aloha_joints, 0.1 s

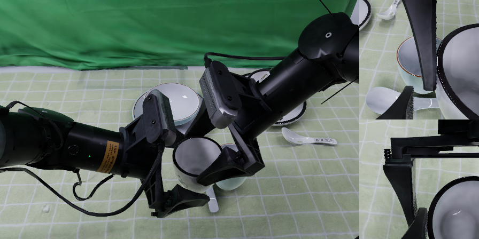R joints 24 104 -78 40 61 -91, 284 -7 156, -14 64 -75, 98 18 -3, 76. L joints -24 97 -48 93 -47 -55, 284 2 115, 15 -85 -50, -99 -17 0, 98. Camera 16 34 508, 69 -2 -72, 0 -100 3
[-0.421, 1.701, -0.833, 1.632, -0.813, -0.960, 1.00, 0.415, 1.809, -1.363, 0.691, 1.063, -1.584, 0.77]

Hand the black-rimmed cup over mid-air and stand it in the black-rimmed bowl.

[-0.391, 1.668, -0.799, 1.638, -0.829, -0.976, 1.00, 0.416, 1.795, -1.362, 0.690, 1.055, -1.583, 0.56]
